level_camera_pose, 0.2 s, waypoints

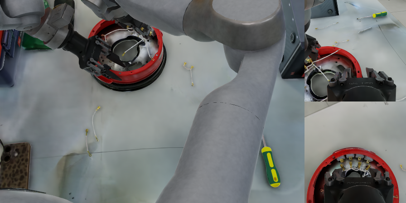R -61 843 619, 18 95 26, 85 -2 -52, 72. L -100 822 474, 69 70 -15, -21 0 -98, 41. Camera 904, -2 91 42, 100 2 0
R485711405518595526585498448072 L475705369569570485479500402041

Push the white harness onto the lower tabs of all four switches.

R485712405518595526585498448031 L475707369569571485479500402040
